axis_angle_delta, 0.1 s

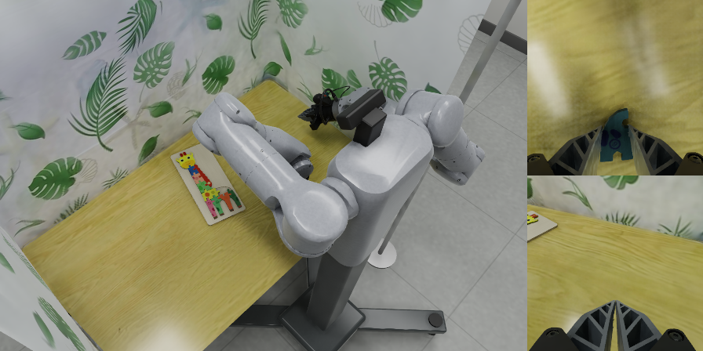R 417 -249 118, 77 28 -58, 35 -94 1, 0. L 229 1 29, -1 1 -100, 30 95 0, 23. Camera -222 538 1245, 40 -39 -83, -69 -72 0

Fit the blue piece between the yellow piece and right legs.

right position: 0.0 0.0 0.0; rotation: -0.71 -0.43 -0.55 0.1
left position: 2.0 0.8 1.6; rotation: -0.05 -0.03 1.00 9.5; gripper: 1.2
